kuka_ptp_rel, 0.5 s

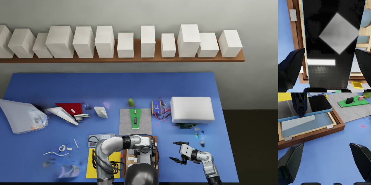R joints -4 -64 -1 -11 38 5 64, 226 -156 94, 26 82 -50, 95 -31 -1, 75. L joints -120 33 -110 -5 -21 -14 -64, 197 -1 78, -18 1 -98, -3 100 2, 78. Camera 49 15 1095, 46 2 -89, 4 -100 -1

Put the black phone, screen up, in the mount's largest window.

R: GRIP(75.2)
L: PTP_REL {A1 5.30, A2 -2.07, A3 0.00, A4 2.00, A5 4.39, A6 0.61, A7 1.58}
L: GRIP(36.5)
